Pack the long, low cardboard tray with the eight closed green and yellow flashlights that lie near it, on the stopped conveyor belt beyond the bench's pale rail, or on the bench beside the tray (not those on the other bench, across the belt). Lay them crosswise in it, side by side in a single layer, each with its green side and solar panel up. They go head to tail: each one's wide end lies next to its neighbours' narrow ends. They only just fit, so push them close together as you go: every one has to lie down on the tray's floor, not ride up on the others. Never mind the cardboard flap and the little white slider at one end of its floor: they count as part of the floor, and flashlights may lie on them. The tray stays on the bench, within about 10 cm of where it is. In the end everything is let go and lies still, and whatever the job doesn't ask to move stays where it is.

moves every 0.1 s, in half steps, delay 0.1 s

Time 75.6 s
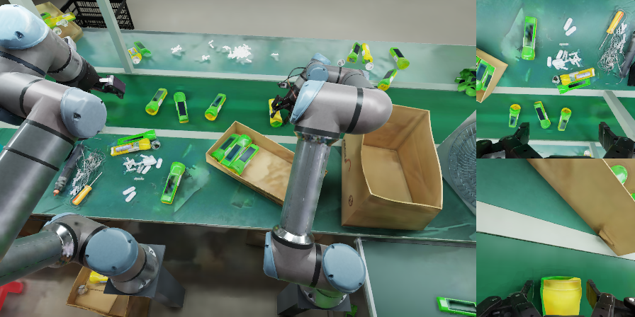C555 R550728459451582471414450504070 L410631394502589546400500504087

R493504497
R493504497
R493504497
R493506497
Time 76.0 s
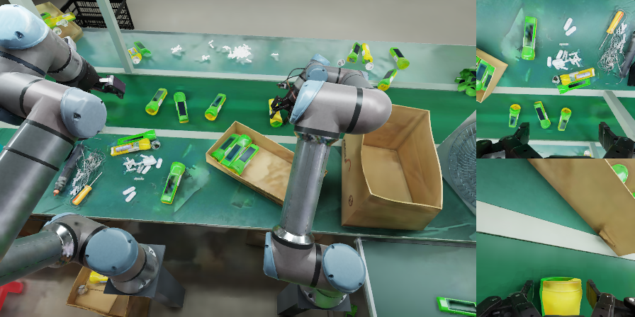C555 R550728458451582471414450504070 L410631394502589546400500504087

R495504496
R496502498
R496502498
hold
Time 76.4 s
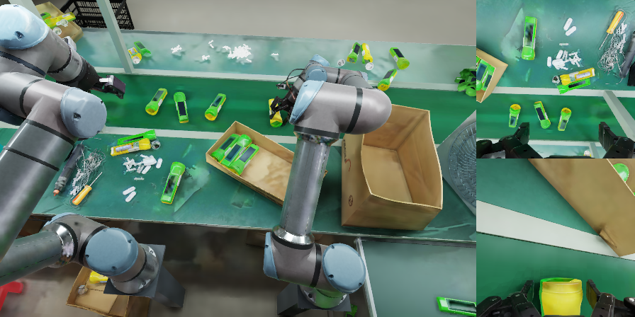C555 R549729458451582471414450504070 L410631394502589546400500504087

hold
R497500499500500500460
R499498498500500500460
R500498500500500500460
hold
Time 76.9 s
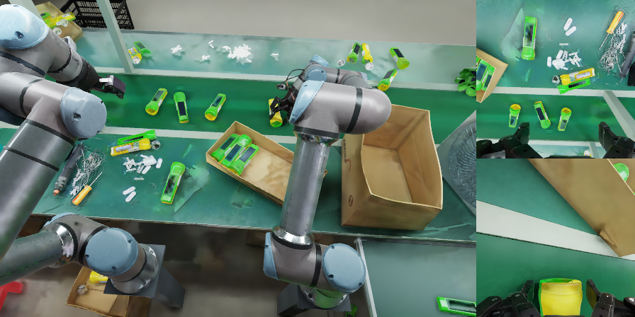C555 R549729458451582471414450504063 L410631394502589546400500504087

R501498502502500499460
R501498502502500499460
R501498502502500499460
R500500500500500500460
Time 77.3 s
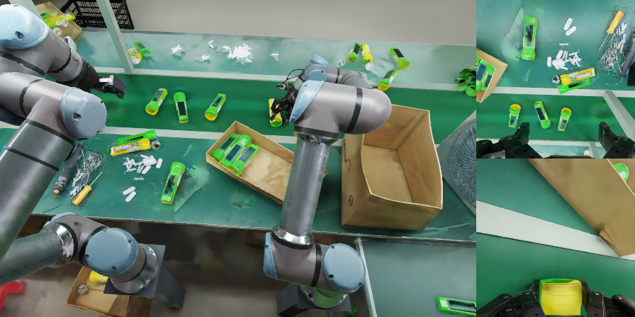C555 R549729458451582472414450503053 L410631394502589546400500504087

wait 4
R498500501500500483490
R498498501500498468490
R497496502500496451490
R496494501501496441490
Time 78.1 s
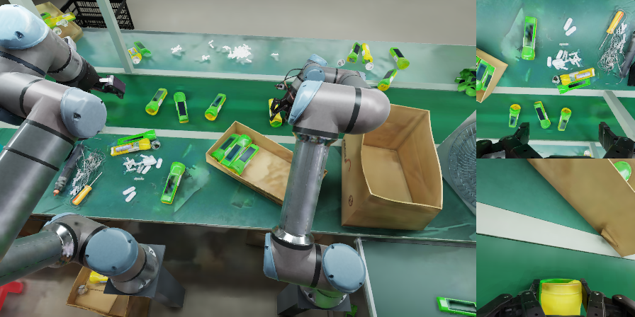C555 R549729458456585471411455503053 L410631394502589546400500504087

R496492501500496437490
R497492502502496436490
R497492502502494433490
R497492502502494433490
